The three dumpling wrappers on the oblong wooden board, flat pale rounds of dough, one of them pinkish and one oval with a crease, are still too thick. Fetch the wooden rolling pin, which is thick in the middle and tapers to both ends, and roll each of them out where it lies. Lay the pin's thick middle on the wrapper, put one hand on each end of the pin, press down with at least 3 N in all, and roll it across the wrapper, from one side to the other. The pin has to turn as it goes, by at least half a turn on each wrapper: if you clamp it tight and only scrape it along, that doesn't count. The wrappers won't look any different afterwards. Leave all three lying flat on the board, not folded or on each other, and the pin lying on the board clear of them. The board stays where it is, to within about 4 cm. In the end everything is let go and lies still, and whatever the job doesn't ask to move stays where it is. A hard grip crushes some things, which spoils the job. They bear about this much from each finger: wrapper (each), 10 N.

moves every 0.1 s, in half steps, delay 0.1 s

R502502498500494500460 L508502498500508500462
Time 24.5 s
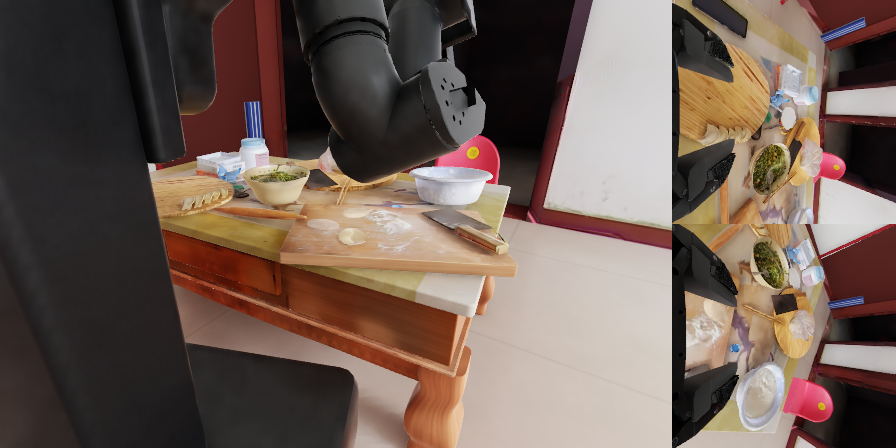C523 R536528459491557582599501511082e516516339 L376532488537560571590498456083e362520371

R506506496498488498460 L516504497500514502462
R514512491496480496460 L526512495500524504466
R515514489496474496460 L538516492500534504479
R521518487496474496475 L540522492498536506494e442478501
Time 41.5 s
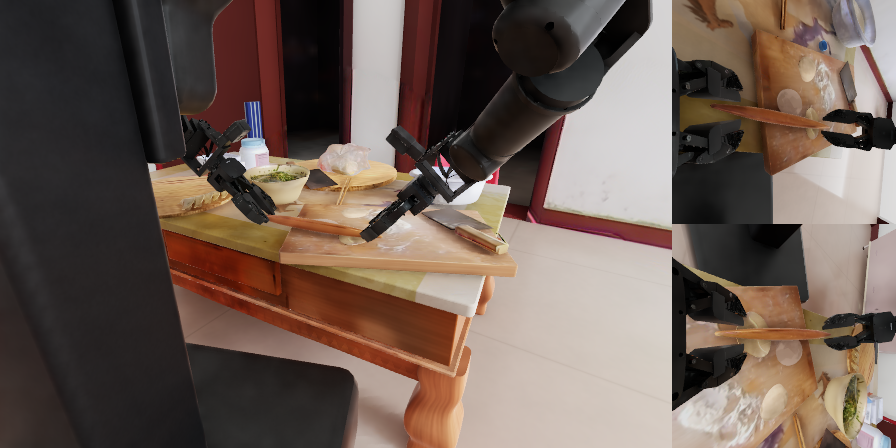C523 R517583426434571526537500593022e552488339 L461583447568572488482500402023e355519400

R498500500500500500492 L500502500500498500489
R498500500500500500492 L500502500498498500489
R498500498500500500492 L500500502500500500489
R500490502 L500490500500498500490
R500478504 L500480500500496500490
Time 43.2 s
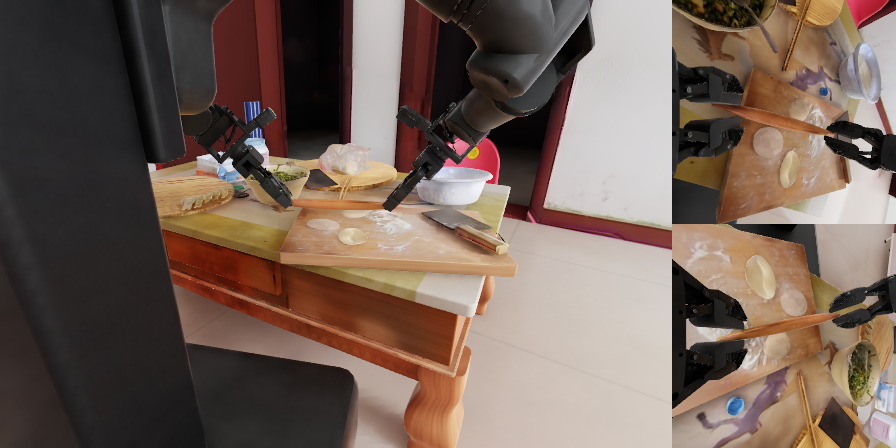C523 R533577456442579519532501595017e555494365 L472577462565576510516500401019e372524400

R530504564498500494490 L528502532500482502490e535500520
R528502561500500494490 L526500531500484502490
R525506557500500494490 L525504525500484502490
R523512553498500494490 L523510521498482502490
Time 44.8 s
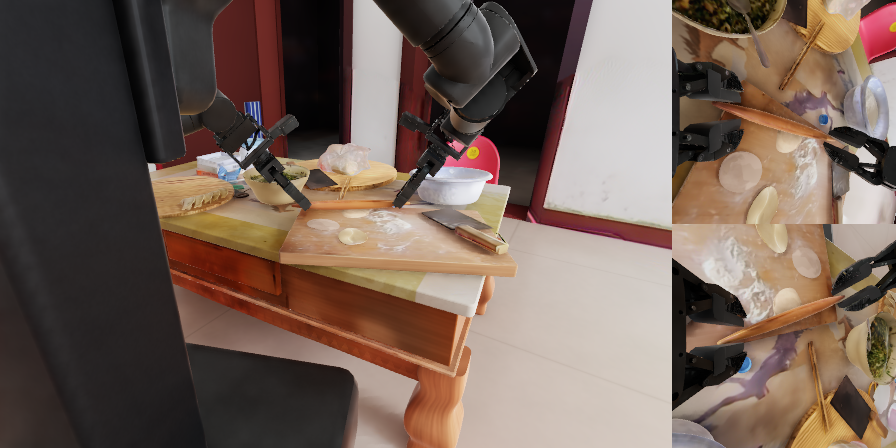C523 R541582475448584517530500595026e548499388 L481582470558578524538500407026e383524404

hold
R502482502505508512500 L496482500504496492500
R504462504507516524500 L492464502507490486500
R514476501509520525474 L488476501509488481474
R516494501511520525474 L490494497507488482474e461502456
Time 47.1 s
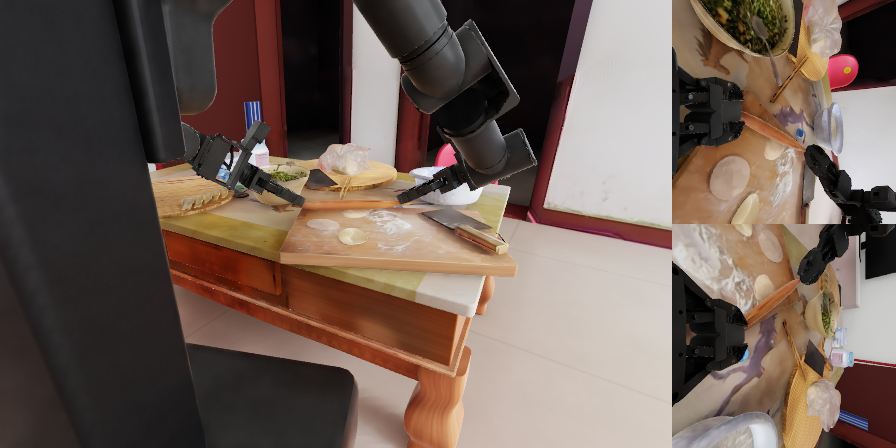C523 R544579477430553548556500583000e542502396 L477580471571556544553500415000e369524390

hold
hold
hold
hold
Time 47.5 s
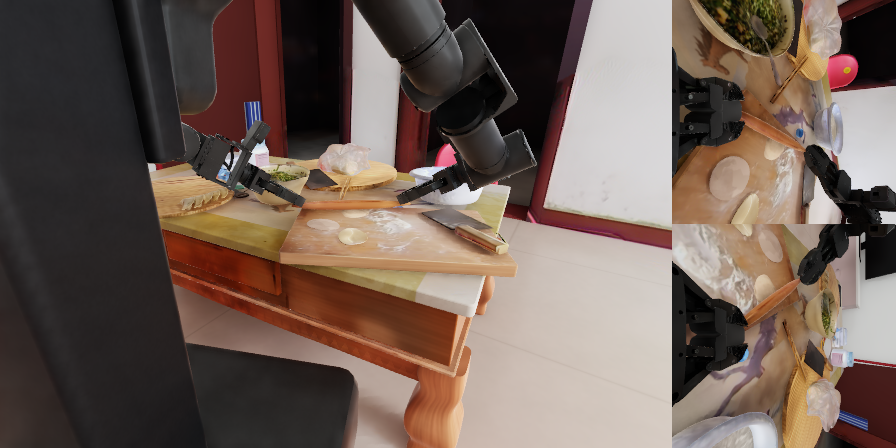C523 R544579477430553548556500583000e541502397 L477580471571556544553500415000e369524390

R500504496 L500502496
R500506494 L500502494
R501506486 L499502486
R501506480 L501502478
R502506470 L502502470e482496497
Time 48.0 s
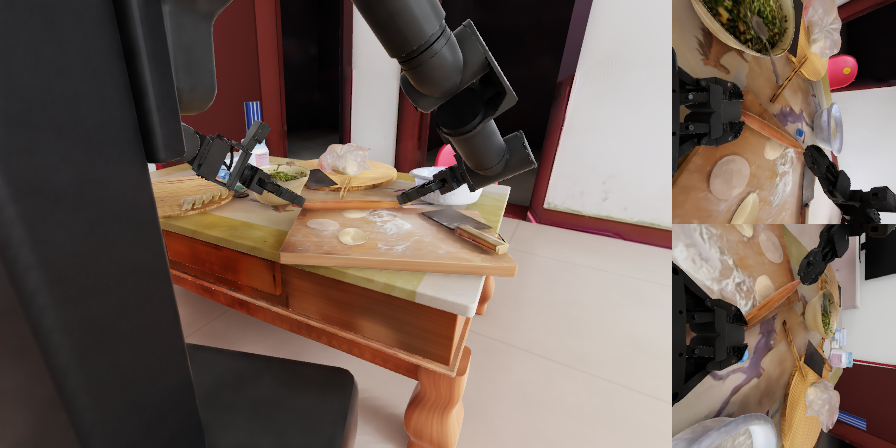C523 R544580476429552548556499583000e541502395 L477580470570555544553500415000e368524389

R502506464 L502502466e480496497
R502506464 L504502462
R502506464 L504504460
R504506464 L504504460
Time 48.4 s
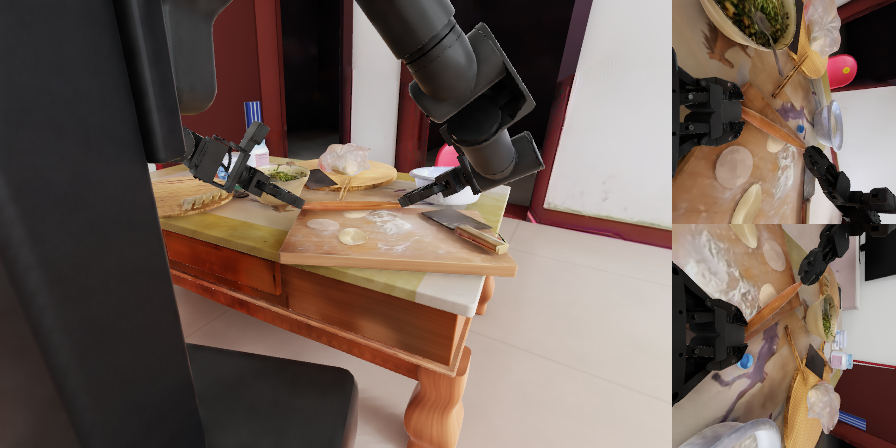C523 R544579471429552548556499583000e543504385 L477579465570555545554501416000e366523388

R504508462 L504504460
R504508462 L504504462
R504508460 L504506460
R502506464 L502504462e486496493
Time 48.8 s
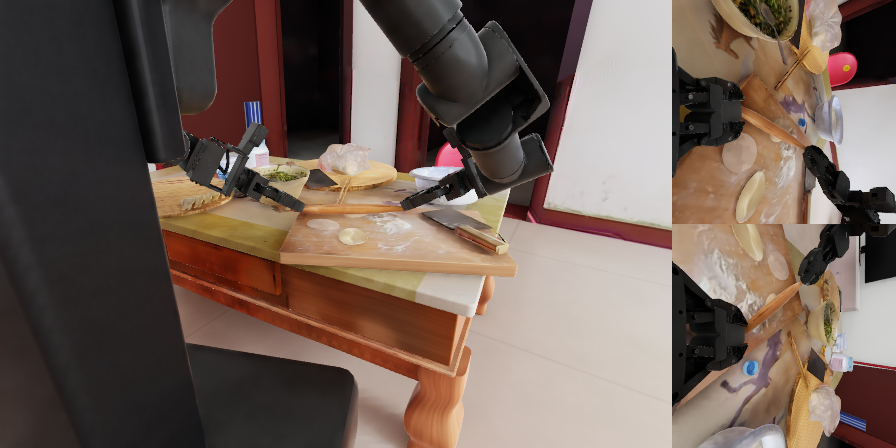C523 R545580465429552548556499583000e545505378 L478579459570555545554500416000e365523385

R502506464 L502504460e484496493
R502506470 L502504466
R502506474 L502504472
R503506482 L503504480
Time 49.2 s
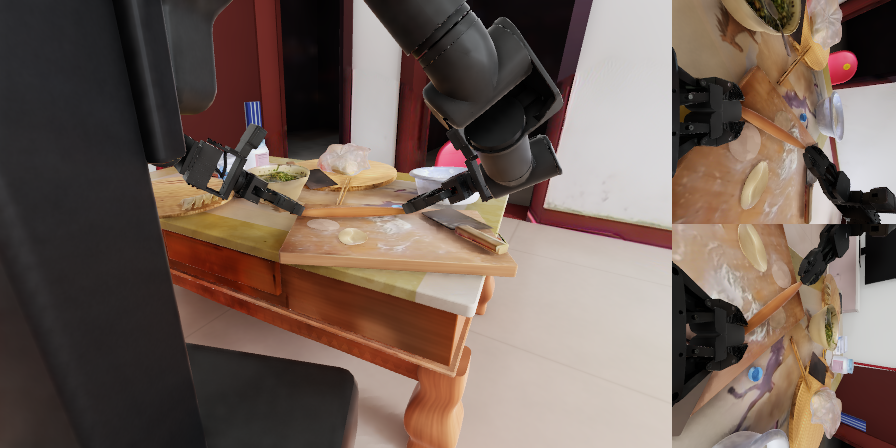C523 R545580460429552548556499583000e546505373 L478580454570555545554500416000e363522383

R503506488 L501504486
R502492492 L501490490
R502478492 L502478492
R500480498496494492518 L504482498498504504518
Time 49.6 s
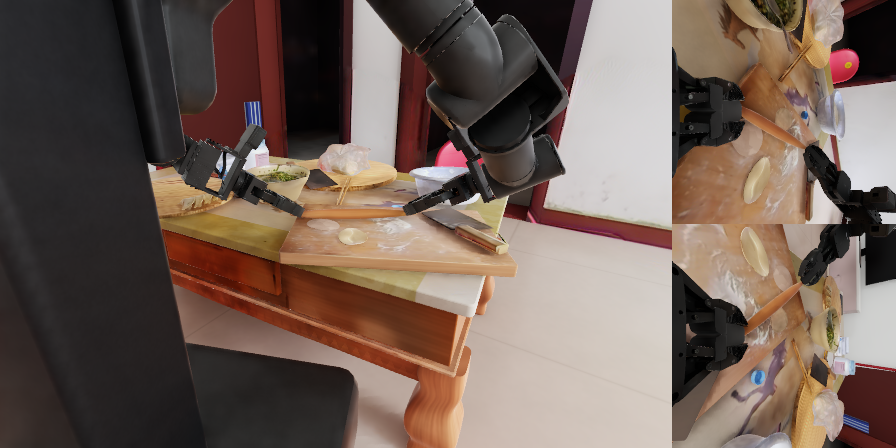C523 R545580457429553547556501583000e547504370 L478579452570556544553500415000e363522383

R496490506493488484518 L508488506496506508518
R494496508493486482534 L511490509494508508533
R492496506493486484525 L515484511494508506525e515506543
R494494506493488482516 L513488511496508508516e515504545
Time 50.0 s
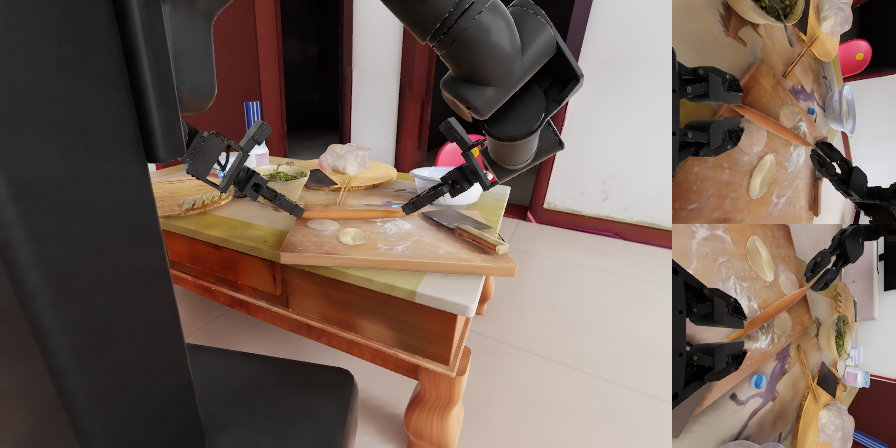C523 R544579457432563538549501587024e550501367 L478580451567563538549500413024e364523387

R494494508493488482506 L513488511497508510507
R492494506493486482500 L513488509495508510500
R492496506493486482500 L517486509496508508500
R494492508495486482500 L517488509496508508500
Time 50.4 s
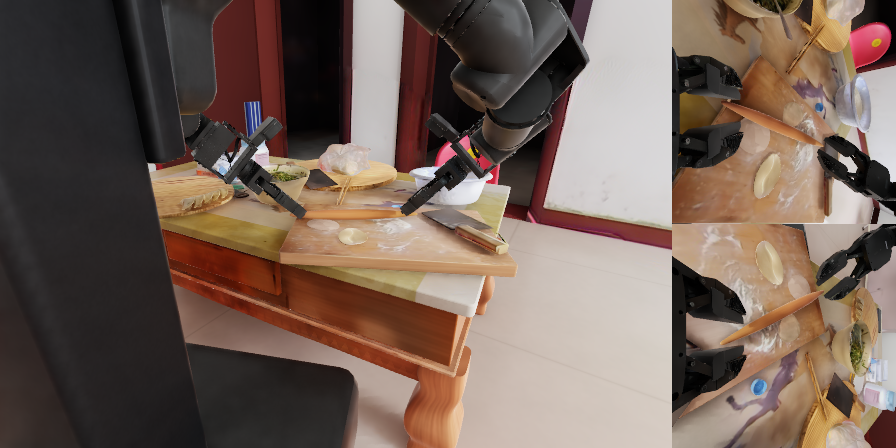C523 R543580457438573527541501591035e552497368 L479580453563571531545500410035e368524395

R492494506495486482500 L514490505496508508500
R492496506495488482500 L512490507496508508500
R492494508497488482500 L512492505495508510500e523494551
R494494506499492490500 L512492507498506506500e514496537
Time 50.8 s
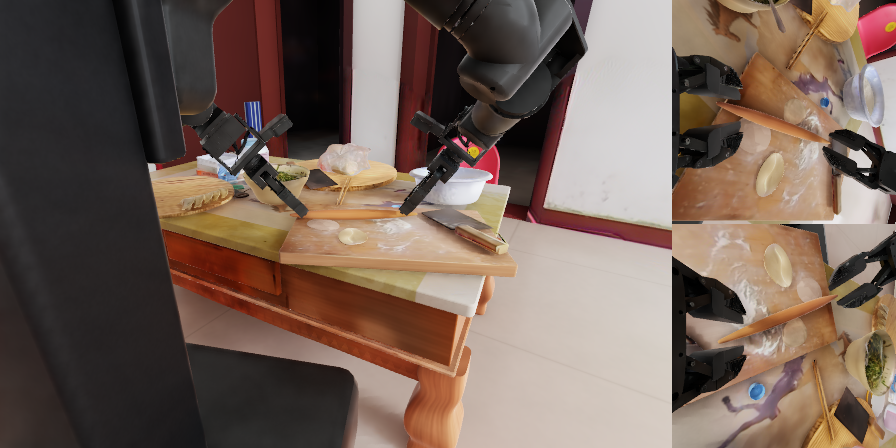C523 R543580457446582518533501594035e554495369 L480580453559577525539500408035e373524401

R496492506 L511490509
R500494504 L506492502
R502494504 L506492500
R502494504 L506492502
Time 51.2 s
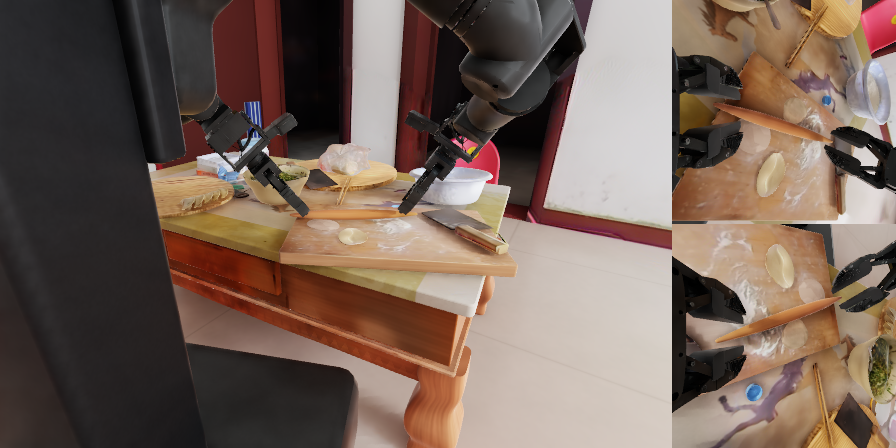C523 R542580457448584517531500595035e555495369 L481580454557578524538500407035e374523405

R502494504 L504494502
R500496504 L502496502
R500496504
hold
